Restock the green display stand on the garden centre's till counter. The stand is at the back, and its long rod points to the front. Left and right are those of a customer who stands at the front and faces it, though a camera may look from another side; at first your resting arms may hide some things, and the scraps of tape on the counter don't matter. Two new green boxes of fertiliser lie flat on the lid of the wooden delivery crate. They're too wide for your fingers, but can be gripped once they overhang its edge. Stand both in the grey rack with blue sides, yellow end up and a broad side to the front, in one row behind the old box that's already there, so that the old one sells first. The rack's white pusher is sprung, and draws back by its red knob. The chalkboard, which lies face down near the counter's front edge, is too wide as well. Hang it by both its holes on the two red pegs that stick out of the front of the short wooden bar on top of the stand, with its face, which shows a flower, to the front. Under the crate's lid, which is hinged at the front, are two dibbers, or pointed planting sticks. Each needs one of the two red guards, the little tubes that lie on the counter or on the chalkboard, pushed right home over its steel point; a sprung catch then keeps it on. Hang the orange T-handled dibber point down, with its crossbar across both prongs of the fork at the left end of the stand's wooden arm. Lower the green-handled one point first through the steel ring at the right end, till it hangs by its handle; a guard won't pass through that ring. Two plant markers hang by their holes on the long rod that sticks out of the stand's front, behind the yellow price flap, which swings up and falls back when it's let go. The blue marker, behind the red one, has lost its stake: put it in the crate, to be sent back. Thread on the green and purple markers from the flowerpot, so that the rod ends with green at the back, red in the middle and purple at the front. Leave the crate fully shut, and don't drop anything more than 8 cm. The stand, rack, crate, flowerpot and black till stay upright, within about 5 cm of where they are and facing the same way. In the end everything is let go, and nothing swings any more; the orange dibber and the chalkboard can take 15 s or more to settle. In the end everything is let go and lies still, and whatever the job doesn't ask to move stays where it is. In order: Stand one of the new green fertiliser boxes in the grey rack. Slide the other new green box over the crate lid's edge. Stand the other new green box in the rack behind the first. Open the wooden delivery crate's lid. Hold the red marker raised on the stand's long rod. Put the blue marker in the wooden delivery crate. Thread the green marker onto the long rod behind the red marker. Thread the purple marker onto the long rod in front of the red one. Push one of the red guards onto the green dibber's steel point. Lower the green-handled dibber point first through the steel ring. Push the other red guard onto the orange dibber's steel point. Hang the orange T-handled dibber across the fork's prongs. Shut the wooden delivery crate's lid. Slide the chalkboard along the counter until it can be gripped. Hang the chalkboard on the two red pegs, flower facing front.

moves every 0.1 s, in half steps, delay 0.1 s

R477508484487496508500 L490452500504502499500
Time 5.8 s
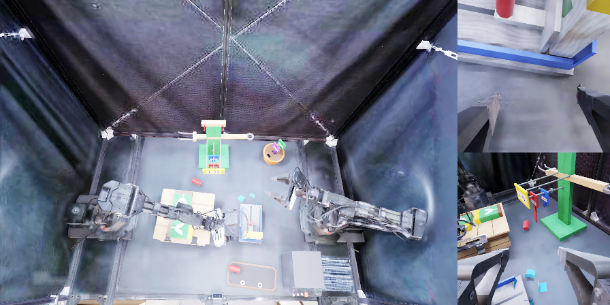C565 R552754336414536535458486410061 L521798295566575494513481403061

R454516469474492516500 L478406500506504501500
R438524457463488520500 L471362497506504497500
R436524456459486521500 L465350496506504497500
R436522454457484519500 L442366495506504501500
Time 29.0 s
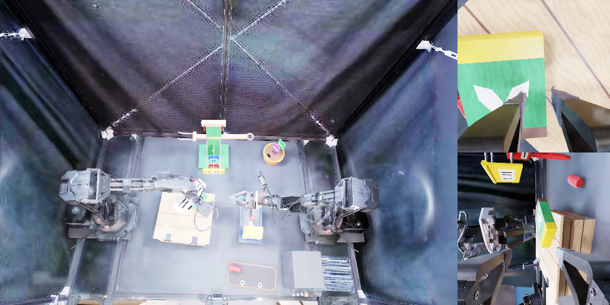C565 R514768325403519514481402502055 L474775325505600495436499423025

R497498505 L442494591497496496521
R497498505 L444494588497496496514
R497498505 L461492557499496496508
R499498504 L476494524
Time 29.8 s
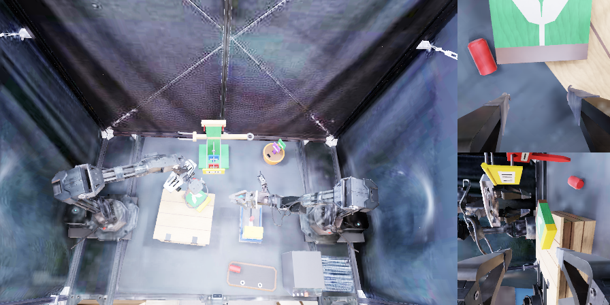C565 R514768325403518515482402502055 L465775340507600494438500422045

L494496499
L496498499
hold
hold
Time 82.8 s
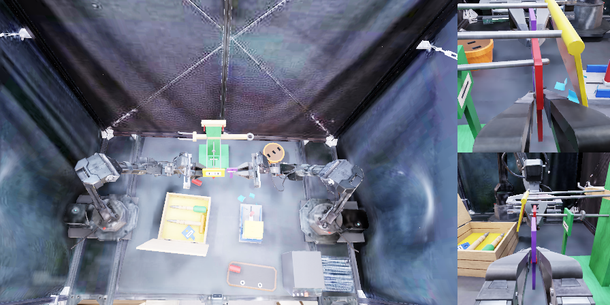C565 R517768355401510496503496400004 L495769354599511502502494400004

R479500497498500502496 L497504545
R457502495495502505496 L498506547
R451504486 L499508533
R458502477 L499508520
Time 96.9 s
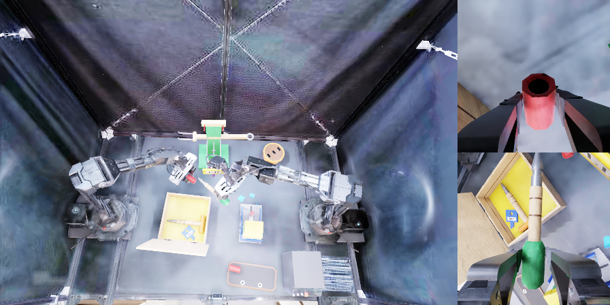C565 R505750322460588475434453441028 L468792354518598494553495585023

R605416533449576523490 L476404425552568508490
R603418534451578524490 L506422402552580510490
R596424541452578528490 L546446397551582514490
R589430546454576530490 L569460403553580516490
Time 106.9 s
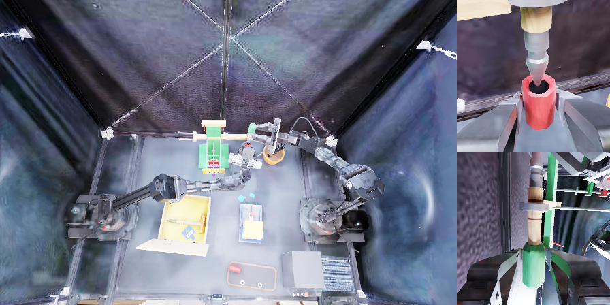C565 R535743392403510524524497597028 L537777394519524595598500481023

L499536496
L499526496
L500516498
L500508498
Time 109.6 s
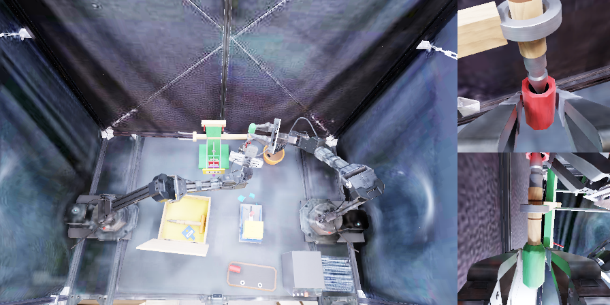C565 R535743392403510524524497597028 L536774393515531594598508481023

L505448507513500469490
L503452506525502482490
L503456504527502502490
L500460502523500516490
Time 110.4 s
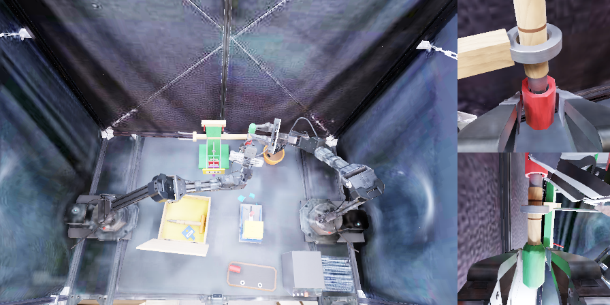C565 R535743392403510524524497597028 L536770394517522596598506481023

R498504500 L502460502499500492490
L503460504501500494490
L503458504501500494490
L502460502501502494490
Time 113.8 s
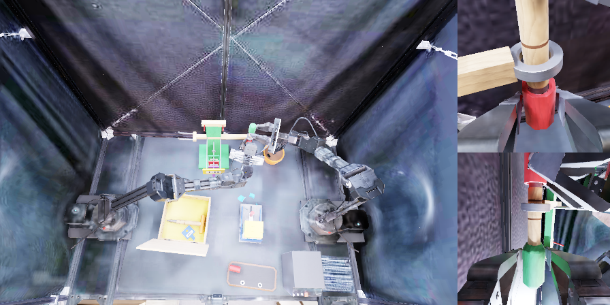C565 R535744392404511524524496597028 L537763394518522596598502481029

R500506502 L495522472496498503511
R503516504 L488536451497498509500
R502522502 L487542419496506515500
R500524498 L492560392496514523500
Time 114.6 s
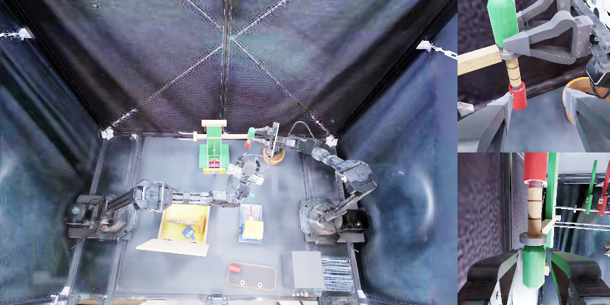C565 R535753393404512524524497597028 L537753361532525591593509465040

R500494498502500502514 L455612363469520568500
R500494498500500502513 L432608371464520575500
R529490489502500502511 L405602388462522579500
R556486483 L386602397460524579500
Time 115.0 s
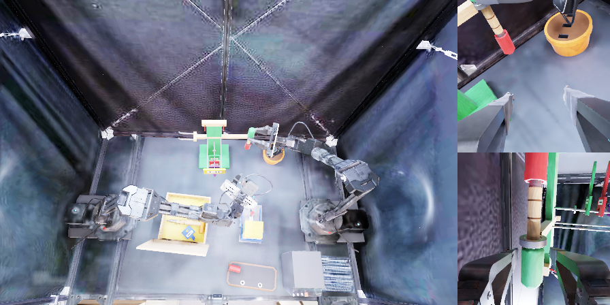C565 R535753392404511524524498597039 L529754342533546582582530450040

R576478469521496492500 L372596414460526578500
R582478458538494484500 L365594421458526576500
R572480429568484469500 L360592426457530572500
R564482410590478457500 L360590426455532570500
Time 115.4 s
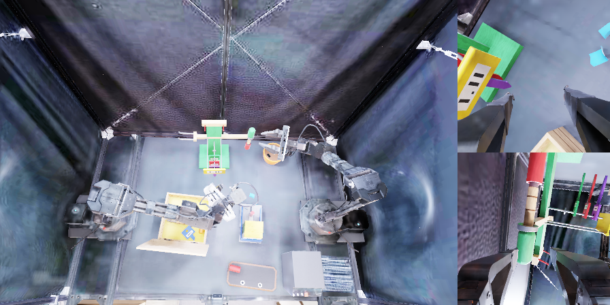C565 R549750384404516522518474595040 L504754327524575562553543427040

R542492396600468453500 L360590424453536569500
R525502395599460451500 L359592422450538567500
R505514396596448454500 L367610420447538570500
R489520396592440456500 L374626421445538572500
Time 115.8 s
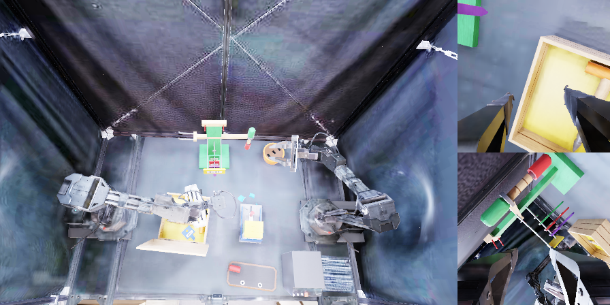C565 R555749368406529516488427567040 L483755317515591539522535409040

R477526398589430463500 L389654427442534578500
R472526401588424465500 L399668427439530583500
R471526408585420472500 L435640448456514566500
R469520412583418476500 L460604468477502544500
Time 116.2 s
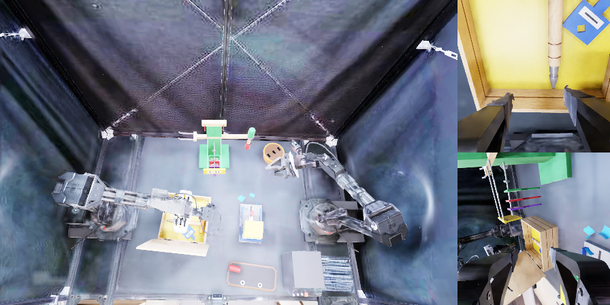C565 R551754349412547496453412506040 L466768307490599510491509401040

R470516418582414482500 L476580478489496532500
R471514420581410487500 L481574481491496530500
R469514422578408491500 L483572483492496528500
R469516424574406494500 L483572483492496528500
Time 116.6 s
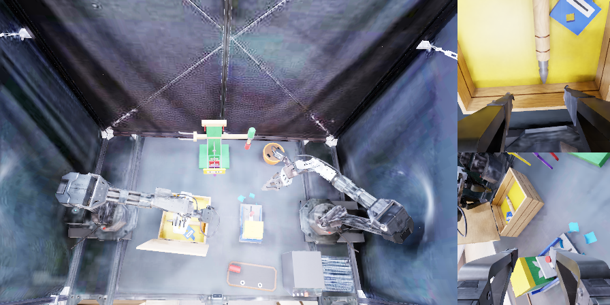C565 R546759331428565476464435433040 L464772305483598505489503401040

R467514424573404498500 L486562488496496523500
R467514424569402503500 L489548494497498519500
R465510425568402507500 L493532497498498512500
R465510425566402509500 L498518500499498506500
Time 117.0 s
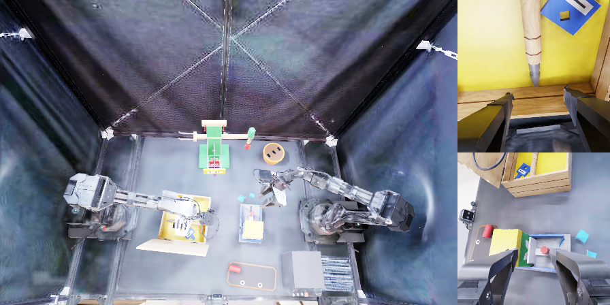C565 R542762316446578467518472406040 L463779304475597503490500400040

R463506425565400514500 L498510502
R463504425561400516500 L498506500
R461502423560400519500
R461498423560400521500
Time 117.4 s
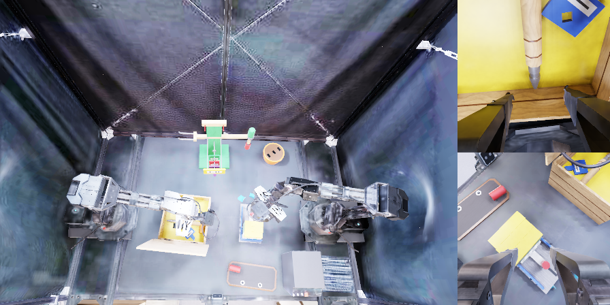C565 R539765303459586468568505427040 L462780304474596502491500400040

R460496419558398523500
R460494417557398525500
R462500417555398525500
R462506415555398525500
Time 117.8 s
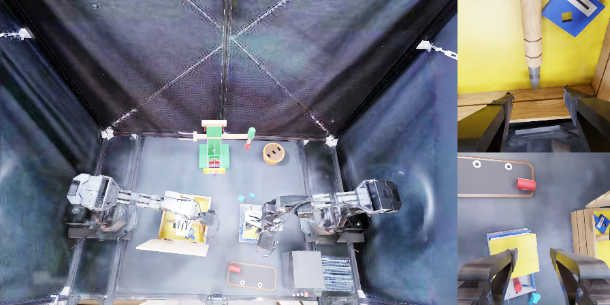C565 R533766287467592477594533499040 L462780304474596502491500400040

R468520418554398521500
R473530419556398519500
R478548431557400513500
R484560438558400509500
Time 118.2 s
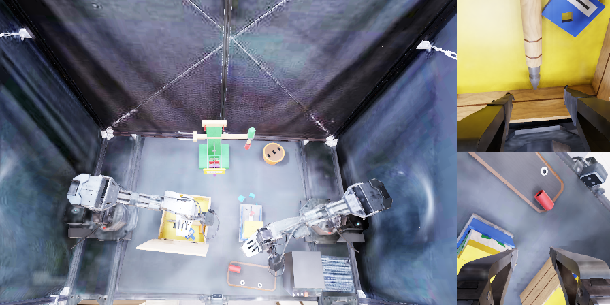C565 R531772275470595488573531560040 L462780304474596502491500400040

R486574452558400505500
R489580459559398502500
R488548474537436504500
R488514486515472506500
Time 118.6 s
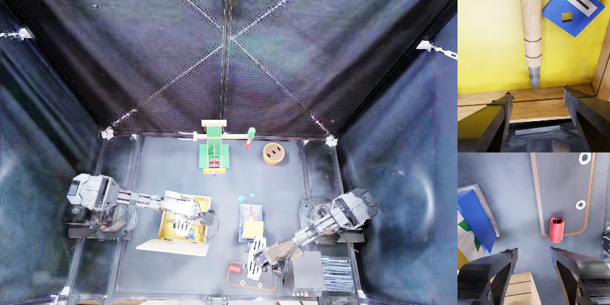C565 R530786267473596503523503597040 L462780304474596502491500400040

R487496494503494506500
R489492496
R489492496
R489492496
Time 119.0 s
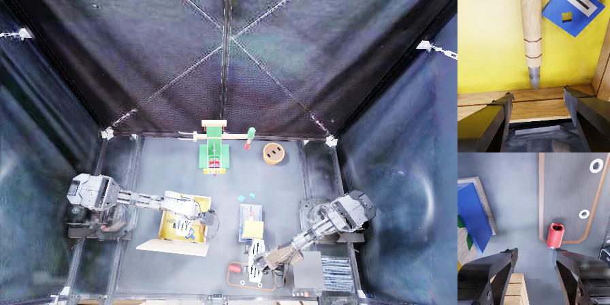C565 R530788266471596506516499599040 L462780304474596502491500400040

R493494497
R495496497
hold
hold
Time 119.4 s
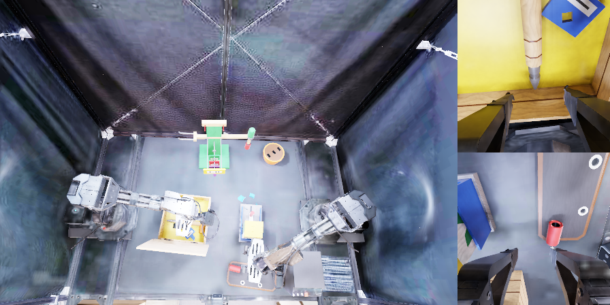C565 R529787266470595505515499599040 L462780304474596502491500400040

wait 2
R482522479 L500520500
R463542458 L500542500
R462556454 L498556502500500502494
R465558461 L499560504500500502494
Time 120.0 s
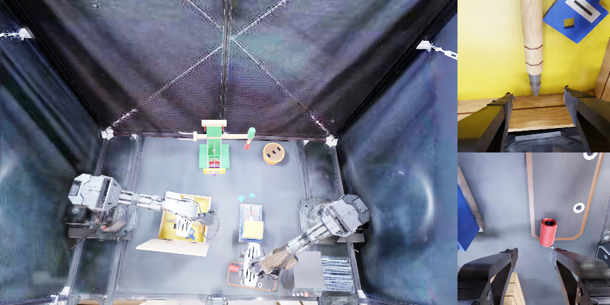C565 R524793261470595506516499599040 L462785304474596502491500400038

R476554478 L496554503
R486550490 L494546503
R491542495 L494540503
R494536499 L494536503
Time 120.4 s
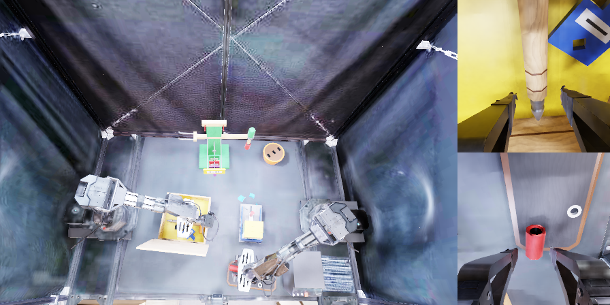C565 R521802258470595505516499599040 L462792304474596502491500400034

R498522502 L494524503
R500510502 L496512503
R503504504502500500493 L498506502500500500492
R505504503502500498493 L496506503500500500492
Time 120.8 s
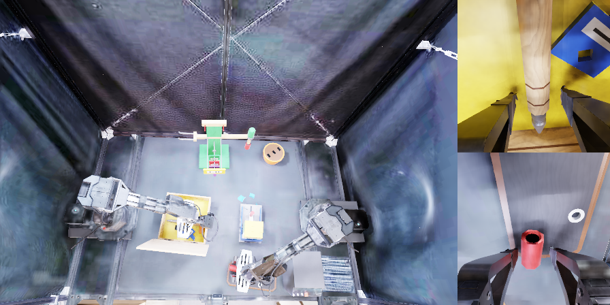C565 R520805258470595505515500599039 L462796304474596502491500400033

R505500503500500500480 L496504503500500500482
R503502504500500500483 L496504503500500502486
R505502503500500500479 L498504502500500502479
R505502503502500498483 L498502502500500500482
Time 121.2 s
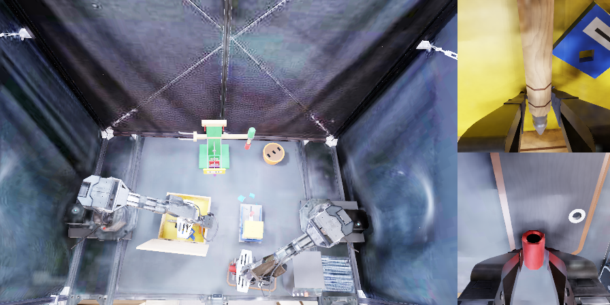C565 R520805258470595505515500599023 L461796304474596502491500400018

R502500502500500500477 L498488502500500500483
R502502502500500500477 L500472502500500500483
R502470502500500500477 L500448502
R502438502 L506426499
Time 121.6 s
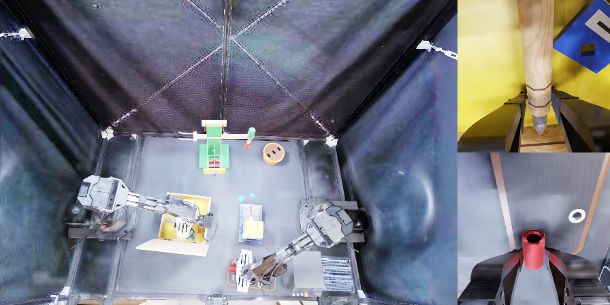C565 R520805258470595506516499599023 L460794305471596502491500400018

R498408500486512514490 L512412498499500492490
R489388496470524529490 L512406500498500488490
R492386503454538540490 L514412502493496469490
R494390515447546545490 L519420503490496451490
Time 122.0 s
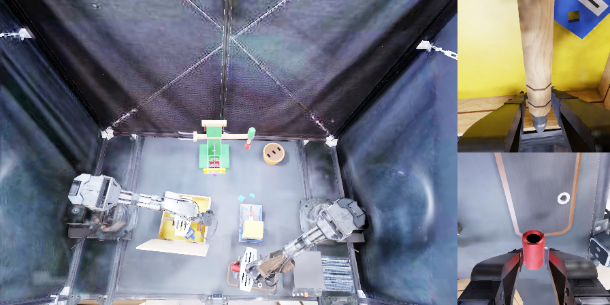C565 R521791258462592499525511596023 L460783305474597502491499400018

R503402542440550542490 L519428505488494439490
R508414562437552539490 L517434505488494437490
R512432583434554533490 L521436507489494435490
R515446591434554529490 L526436508491492435490
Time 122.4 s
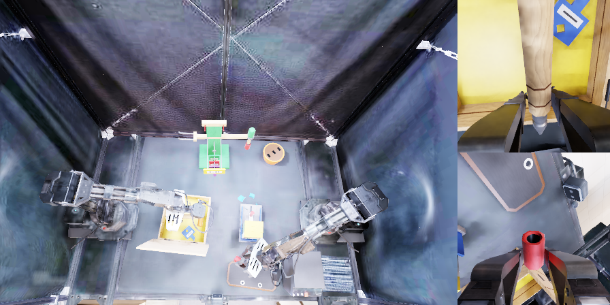C565 R523775266438577484546552572023 L463771306508600495493495400018

R512460597433556523490 L538440512493490434490
R510470600433554521490 L549440516493490434490
R503478603430556518490 L567448525495488434490
R497486604427556514490 L580454531495484434490
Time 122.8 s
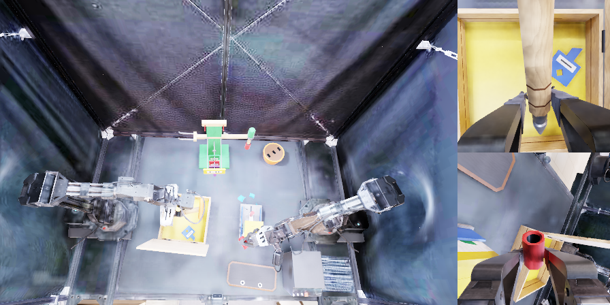C565 R525768285420557481554582518023 L471761309550586492497493400018

R495494604427552510490 L595460533500482437490
R495498604429548510490 L602464538502482439490
R493504603428544508490 L604472540505482444490
R490510601426544506490 L604480544506480448490
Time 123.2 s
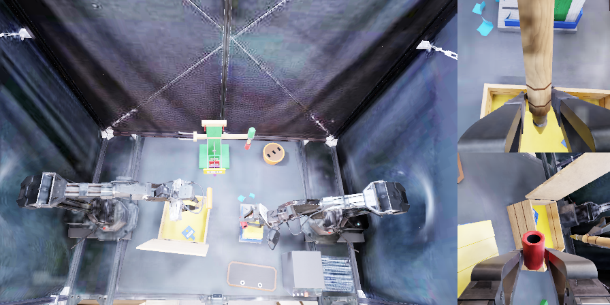C565 R525767302412546485548582468023 L486756314575566498504493400018

R490520601423542502490 L603486546510480452490
R490524597421540503490 L601490546513478453490
R482534590417534501490 L599500547517476457490
R477542583415530500490 L597502547519474458490
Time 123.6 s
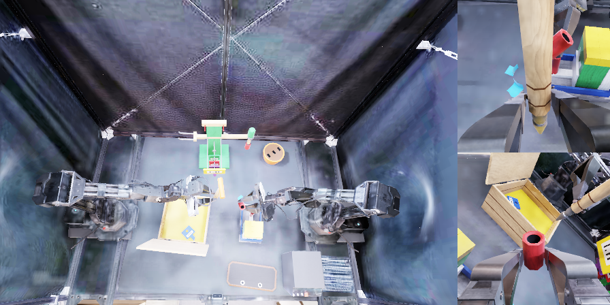C565 R523772322408538489530549418023 L505756325590540515518498402018

R459548557413518498490 L567494527514484471490
R447554533413510498490 L536484508505494483490
R460536513445502499490 L517480495503500491490
R479514506478500502490 L513480492501500494490
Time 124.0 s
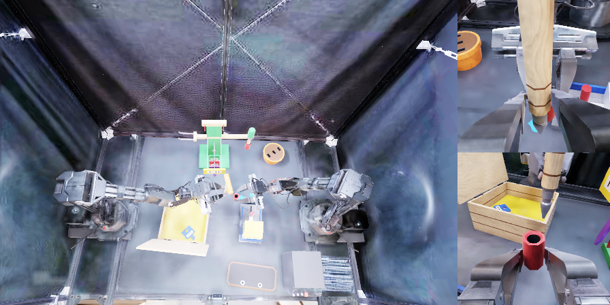C565 R518780328408534482522506403023 L511758329592530524525502403017

R489500506 L511482492501502494490
R491496506 L511482490501502494490
R491494508 L509486492
R493496505 L505492495
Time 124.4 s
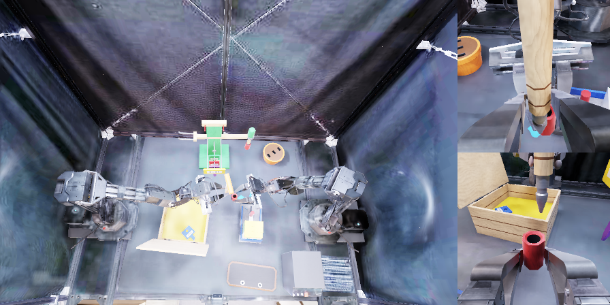C565 R517781328408533479522501403023 L512756329593528524525502403017

R495496505 L502496498
R497498505
R499498504
hold
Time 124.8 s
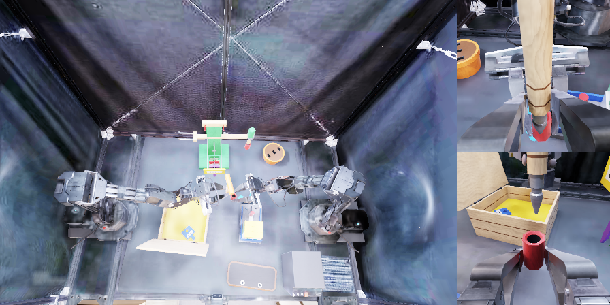C565 R516781329408532479522501402023 L513755328593527524525502403017

hold
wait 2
R481502497
R465504494498500502490
R460502488
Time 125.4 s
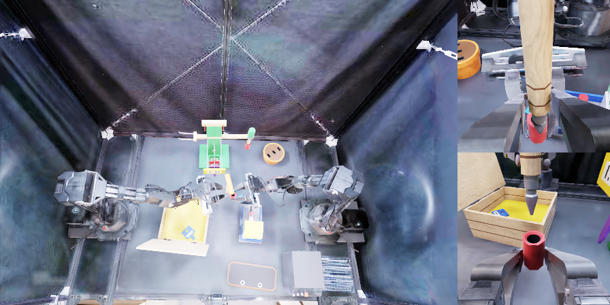C565 R514781330407532481521500402023 L513755328593527524525501403017

R465498483
R480492487
R490484491
R497474494
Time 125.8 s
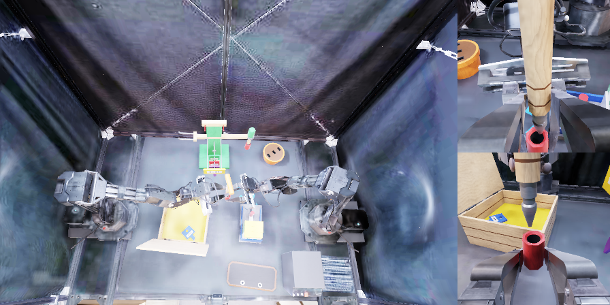C565 R509781329407532480520499402023 L513755328593527524525501403017

R499464492
R499456492
R499454492
R499452492 L500502500
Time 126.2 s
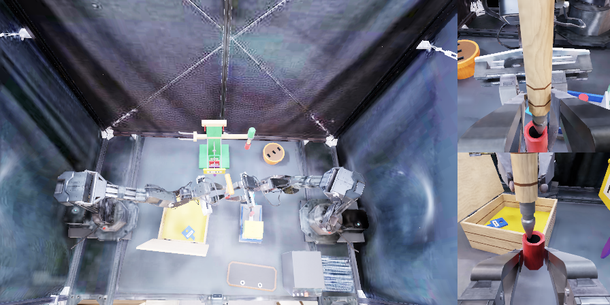C565 R509775329407532480521499402023 L513755328593527524525501403017

R497448494 L500508500
R497452496 L500510500
R498458500 L500514500
R498470500 L498514500
